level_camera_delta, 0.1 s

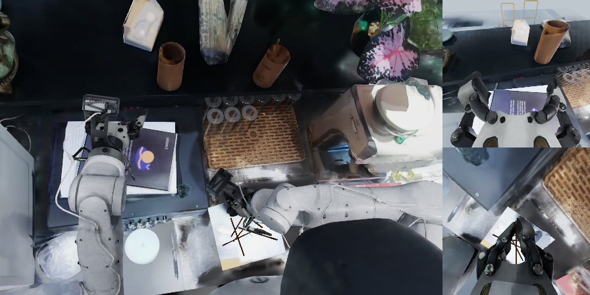R 212 971 210, -35 90 25, 58 0 81, 3. L -101 777 388, 3 27 96, 100 -2 -3, 120. Camera 1072, 18 92 35, 98 -20 0

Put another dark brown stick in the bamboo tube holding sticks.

R501488506503502502497
